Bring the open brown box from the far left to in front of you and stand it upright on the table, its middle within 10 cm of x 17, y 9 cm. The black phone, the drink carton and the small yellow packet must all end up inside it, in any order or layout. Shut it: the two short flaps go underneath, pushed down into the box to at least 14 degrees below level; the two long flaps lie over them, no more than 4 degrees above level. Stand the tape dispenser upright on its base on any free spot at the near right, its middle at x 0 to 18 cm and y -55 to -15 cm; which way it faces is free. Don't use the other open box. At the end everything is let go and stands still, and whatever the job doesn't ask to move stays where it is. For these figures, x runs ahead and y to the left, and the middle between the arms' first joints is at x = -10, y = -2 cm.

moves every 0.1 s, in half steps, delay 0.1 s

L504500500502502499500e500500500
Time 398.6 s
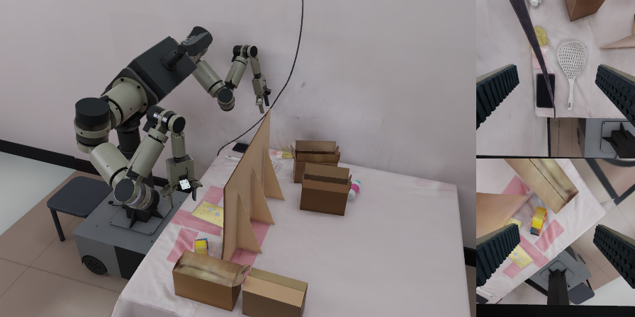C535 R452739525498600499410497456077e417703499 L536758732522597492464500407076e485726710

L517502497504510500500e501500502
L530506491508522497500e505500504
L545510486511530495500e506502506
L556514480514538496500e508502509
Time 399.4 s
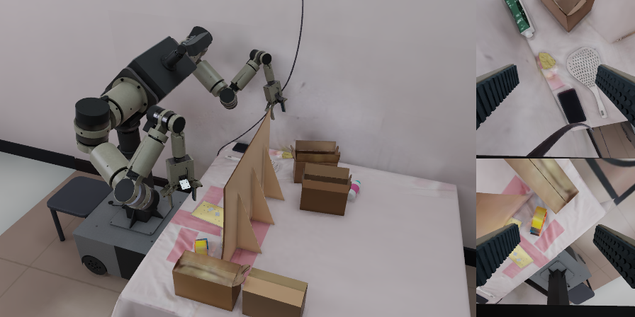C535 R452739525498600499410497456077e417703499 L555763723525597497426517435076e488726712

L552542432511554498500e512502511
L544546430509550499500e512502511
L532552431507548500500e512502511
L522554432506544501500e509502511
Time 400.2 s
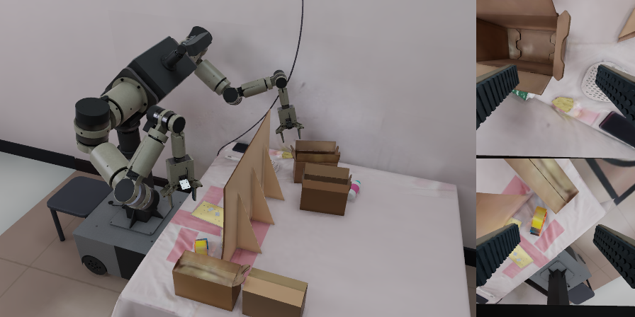C535 R452739525498600499410497456077e417703499 L568783695521597490402521498076e492727717

L498518485501510502500e504500502
L499506494e501500502
hold
hold
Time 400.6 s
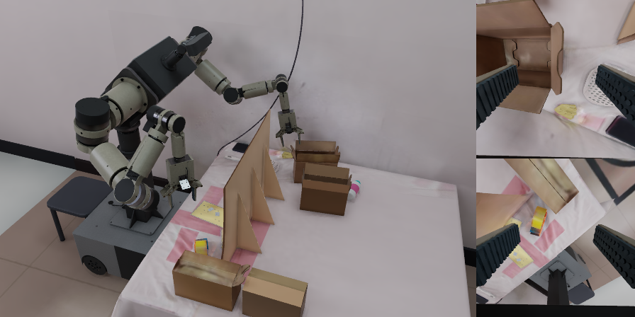C535 R452739525498600499410497456077e417703499 L568787692520597489402521505076e492727717

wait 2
L504512500500500500490
L507524500500502500490
L506526499500502500492
L504526500
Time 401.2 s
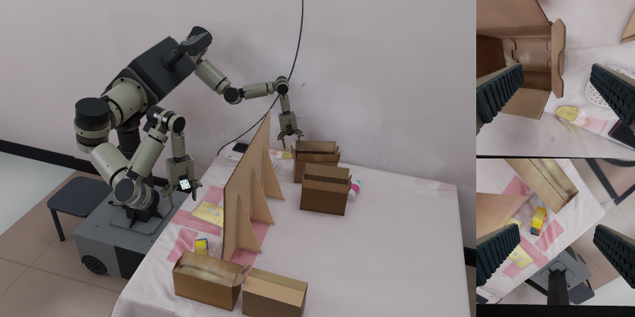C535 R452739525498600499410497456077e417703499 L569791692520597489402521506067e493727718

L504528500
L506528499
L504522500
L503520498498500501474
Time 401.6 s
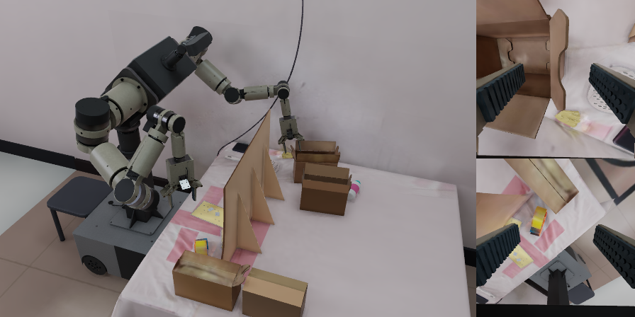C535 R452739525498600499410497456077e417703499 L570796691520597489402521506067e493728720

L507524496500500500474
L508526497500500500481
L506524499
L505522497
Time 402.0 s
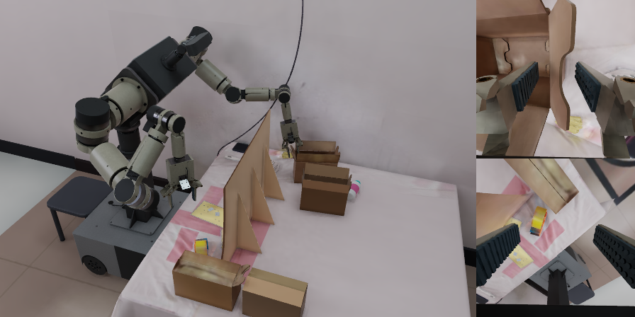C535 R452739525498600499410497456077e417703499 L572802691520597489402521506040e495727721

L505520497
L506518499
L503516498
L502508499500500500460
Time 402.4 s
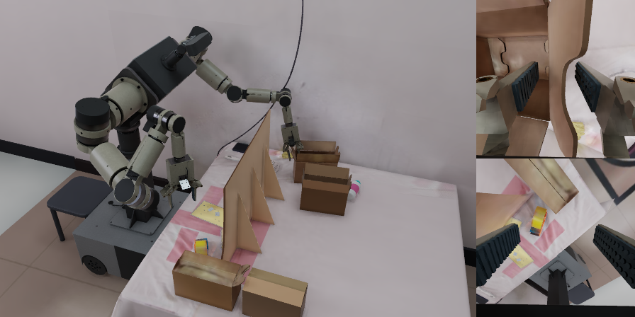C535 R452739525498600499410497456077e417703499 L573806690520597489402521506040e496727722

L500502500500500500460
L500500500500500500471
L500500500500500500490
hold
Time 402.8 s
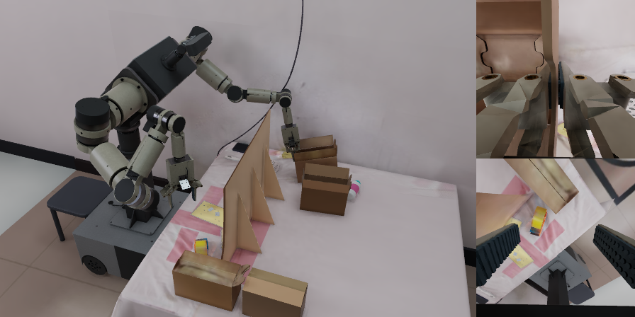C535 R452739525498600499410497456077e417703499 L573806690520597489402521506002e496727722

hold
hold
L496488500
L493478500
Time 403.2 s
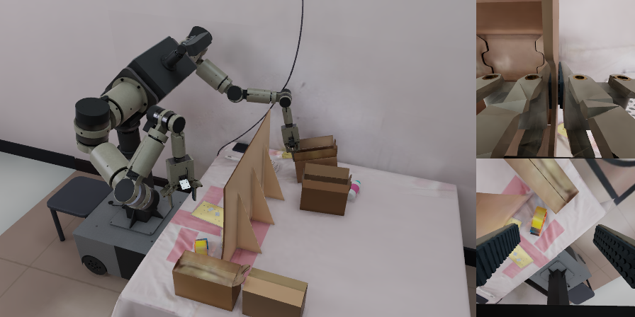C535 R452739525498600499410497456077e417703499 L573805690520597489402521505002e496727722

L490476499
L490474499
L490474499
L493482500
